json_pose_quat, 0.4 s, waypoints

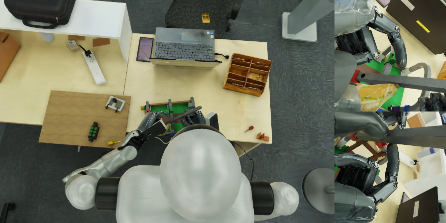R 325 -7 273, 15 94 31, 99 -13 -8, 10, tips 29 115 122, 18 132 131, 2 107 74, -19 110 78, -39 109 74. L 314 47 237, 8 -91 -42, -99 -10 3, 27, tips 55 -112 114, 58 -146 129, 28 -105 67, 7 -114 72, -12 -119 68. Camera -21 46 1323, 33 1 -94, 3 -100 0
{"right": {"position": [0.325, -0.007, 0.273], "rotation": [0.550, -0.463, -0.362, -0.593], "gripper": 0.010, "thumb": [0.029, 0.115, 0.122], "index": [0.018, 0.132, 0.131], "middle": [0.002, 0.107, 0.074], "ring": [-0.019, 0.110, 0.078], "little": [-0.039, 0.109, 0.074]}, "left": {"position": [0.314, 0.047, 0.237], "rotation": [0.372, 0.630, -0.559, 0.391], "gripper": 0.027, "thumb": [0.055, -0.112, 0.114], "index": [0.058, -0.146, 0.129], "middle": [0.028, -0.105, 0.067], "ring": [0.007, -0.114, 0.072], "little": [-0.012, -0.119, 0.068]}}

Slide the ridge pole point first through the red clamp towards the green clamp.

{"right": {"position": [0.324, -0.007, 0.273], "rotation": [0.550, -0.463, -0.362, -0.594], "gripper": 0.000}, "left": {"position": [0.321, 0.036, 0.235], "rotation": [0.377, 0.628, -0.557, 0.391], "gripper": 0.024}}
